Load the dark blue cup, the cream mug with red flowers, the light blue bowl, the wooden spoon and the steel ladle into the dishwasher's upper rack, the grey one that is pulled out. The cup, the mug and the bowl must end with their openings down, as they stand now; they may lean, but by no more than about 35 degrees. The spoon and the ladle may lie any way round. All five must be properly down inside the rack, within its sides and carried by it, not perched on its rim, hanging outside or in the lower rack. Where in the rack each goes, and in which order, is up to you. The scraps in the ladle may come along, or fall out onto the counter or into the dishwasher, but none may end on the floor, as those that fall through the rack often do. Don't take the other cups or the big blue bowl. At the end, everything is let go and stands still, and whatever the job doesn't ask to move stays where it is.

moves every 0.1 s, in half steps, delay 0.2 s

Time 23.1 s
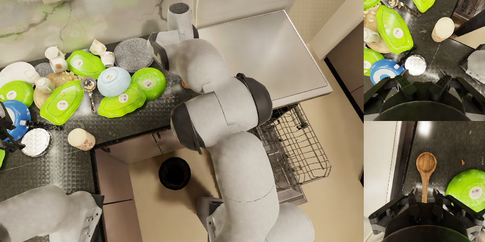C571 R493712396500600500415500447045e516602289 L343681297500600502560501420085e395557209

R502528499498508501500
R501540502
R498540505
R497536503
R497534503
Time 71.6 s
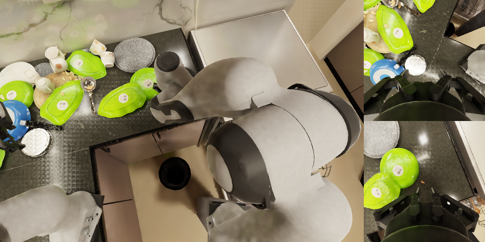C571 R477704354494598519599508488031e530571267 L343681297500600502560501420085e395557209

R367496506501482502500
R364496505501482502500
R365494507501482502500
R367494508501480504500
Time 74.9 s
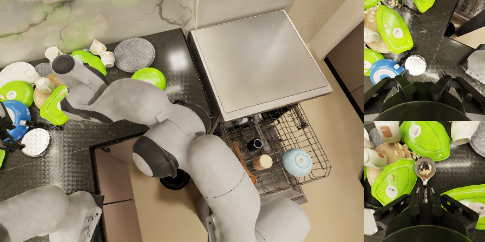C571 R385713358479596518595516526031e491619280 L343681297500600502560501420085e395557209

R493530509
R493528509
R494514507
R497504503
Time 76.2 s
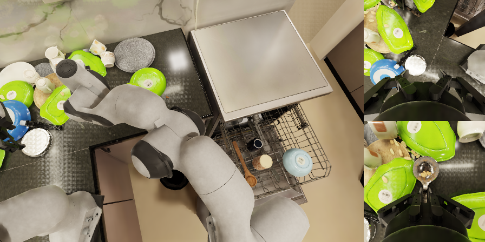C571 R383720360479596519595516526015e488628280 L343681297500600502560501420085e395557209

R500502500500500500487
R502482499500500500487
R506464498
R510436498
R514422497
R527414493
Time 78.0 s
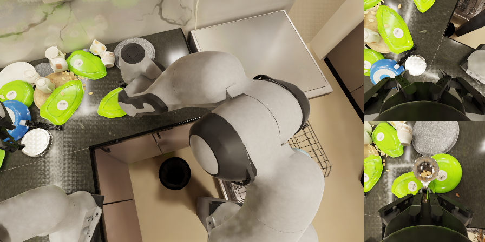C571 R450699358479596519595515526013e528577274 L343681297500600502560501420085e395557209

R635506487
R635506487
R635506487
R633506487
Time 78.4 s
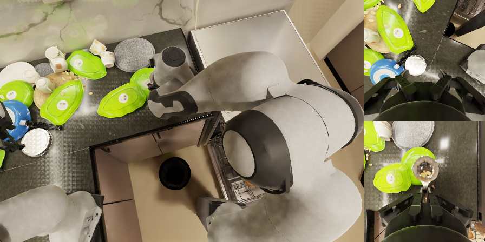C571 R476701357479596519595516526013e539572270 L343681297500600502560501420085e395557209

R633506487
R631506484
R632506479500496500490
R630506476
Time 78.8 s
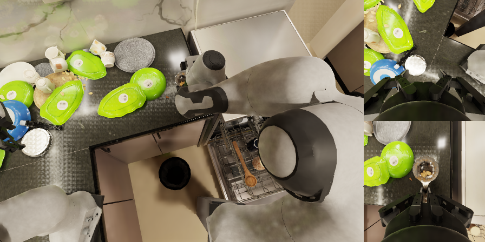C571 R505703355479596519595516526013e552569265 L343681297500600502560501420085e395557209

R630506474
R631506467
R630504463
R625504458
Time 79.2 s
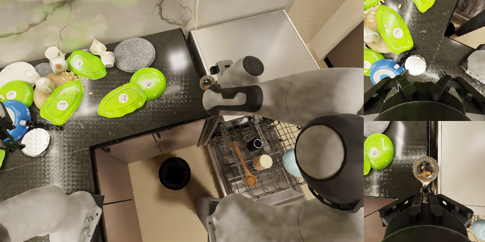C571 R533705351479596519595516527013e564568259 L343681297500600502560501420085e395557209

R625504456
R622504451
R624504448
R619504443
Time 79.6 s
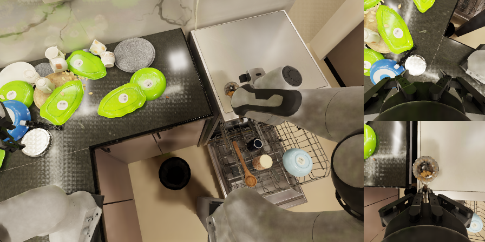C571 R561706343479596519595516527013e574567250 L343681297500600502560501420085e395557209

R619506441
R617508442
R618512446
R615532449
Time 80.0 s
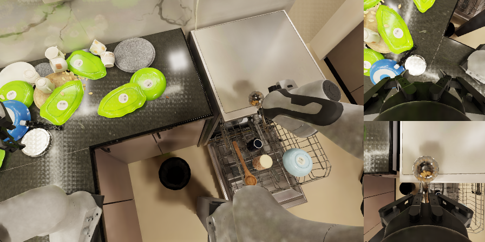C571 R588708331479596519595516527013e582568240 L343681297500600502560501420085e395557209

R612550451
R596580461
R587596469
R563618485
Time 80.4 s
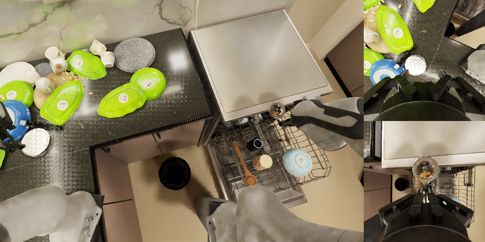C571 R612716320478596519595516527013e593574235 L343681297500600502560501420085e395557209

R550626491
R538632498
R535632501
R529630503501498497490
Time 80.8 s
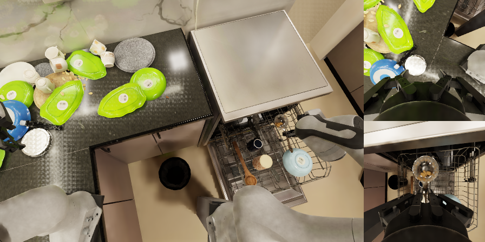C571 R625740315478596519595517527013e608592239 L343681297500600502560501420085e395557209

R525630503
R520622503
R517616504
R514600507
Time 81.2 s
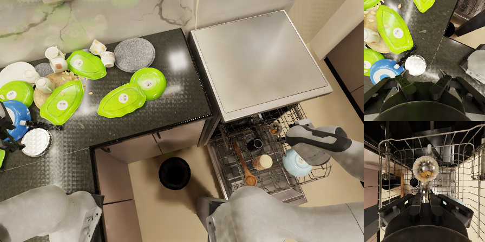C571 R630772314478596519595516527013e618617246 L343681297500600502560501420085e395557209

R507588508
R505572507
R504560505
R504542505
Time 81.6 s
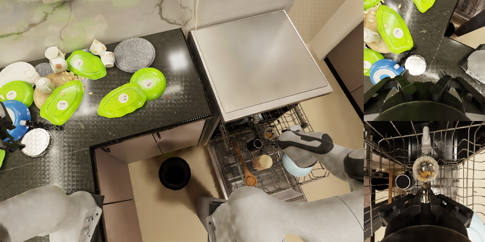C571 R631789314478596519595516528013e620634249 L343681297500600502560501420085e395557209

R504532505
R502514506
R500502504
R500494504
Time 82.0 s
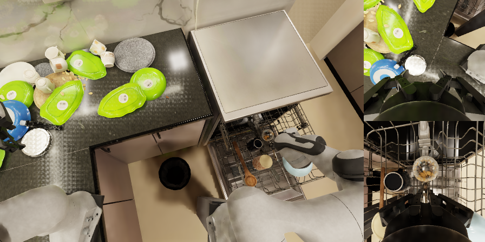C571 R632798315479596519595516528013e619643250 L343681297500600502560501420085e395557209

R500494504
R499494503
R499494503
R499494503
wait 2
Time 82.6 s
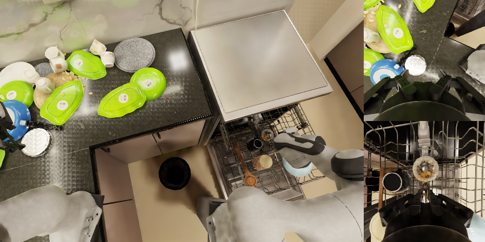C571 R632798315479596519595515528013e619644250 L343681297500600502560501420085e395557209

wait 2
R500506500
R500510500
R500516500
R503518501
R503518501
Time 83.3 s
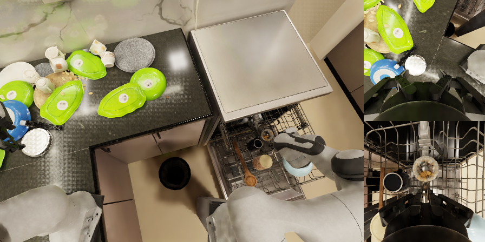C571 R631799315478596519595516528013e619644250 L343681297500600502560501420085e395557209

R503516501
R503516501
R503518501
R503518501
